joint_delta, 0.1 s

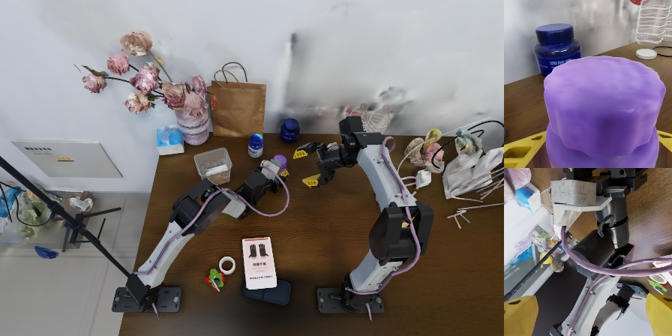R joints 4 99 89 -66 -50 57, 346 -157 230, 11 78 -62, -68 -40 -61, 73. L joints -44 142 77 55 -9 0, 461 -105 52, 81 -57 -16, -58 -82 -2, 58. Camera -141 16 977, 54 -2 -84, 0 -100 3

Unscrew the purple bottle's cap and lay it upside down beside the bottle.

R517525499513455570499 L477409383575429489459
